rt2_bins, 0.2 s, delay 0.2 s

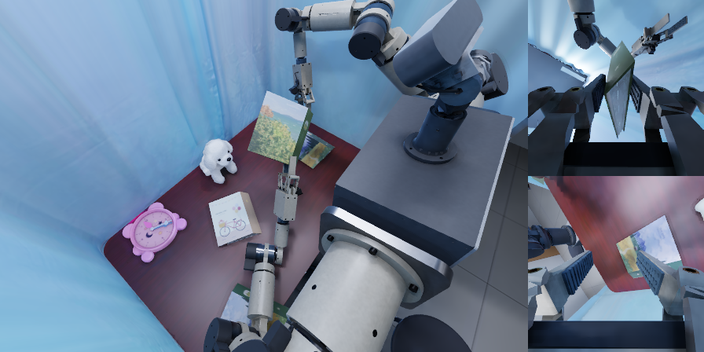R 390 -285 224, -42 26 -87, 72 -49 -49, 58. L 286 -31 265, 41 -66 63, 64 -28 -71, 30. Camera 76 353 821, 35 -43 -83, -77 -64 0

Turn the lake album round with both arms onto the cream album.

0 130 144 152 145 132 118 57 128 128 128 128 128 128 255
